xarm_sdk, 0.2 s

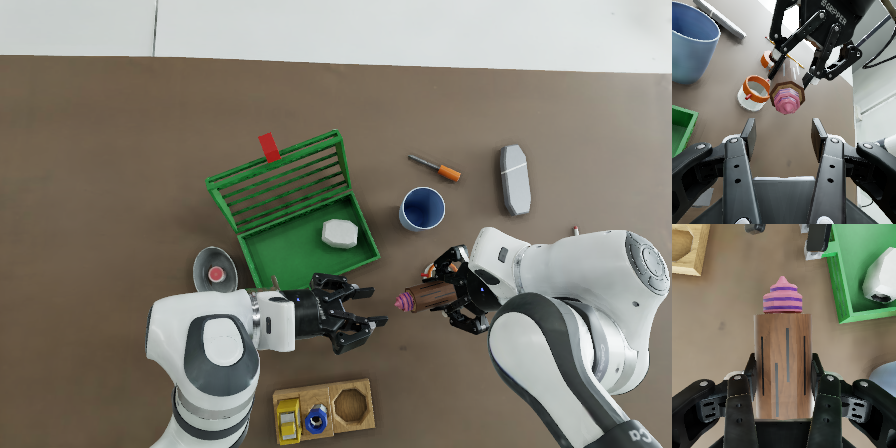R 450 -186 123, -11 43 -89, 97 26 1, 45. L 427 -81 144, 8 -90 -42, -77 -32 54, 54. Camera 449 0 875, 16 -2 -99, 2 -100 2
right.set_servo_cartesian([449.6, -185.7, 123.1, 179.7, -26.5, 104.9])
right.set_gripper_position(440)
left.set_servo_cartesian([426.6, -81.0, 144.2, 127.8, -46.6, -24.1])
left.set_gripper_position(521)

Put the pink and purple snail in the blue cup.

right.set_servo_cartesian([447.3, -183.5, 122.2, 179.8, -27.0, 104.9])
right.set_gripper_position(47)
left.set_servo_cartesian([430.9, -89.8, 147.1, 126.2, -46.4, -22.6])
left.set_gripper_position(526)
